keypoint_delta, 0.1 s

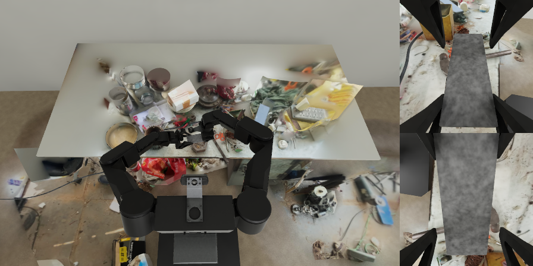R 28 1157 593, -8 100 -2, -20 1 98, 74. L -62 1175 573, 87 45 18, 21 -1 -98, 54. Camera 1293, 0 88 47, 100 0 0

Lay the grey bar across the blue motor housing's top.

R500500500501500496499500504 L499498502493496542510494461
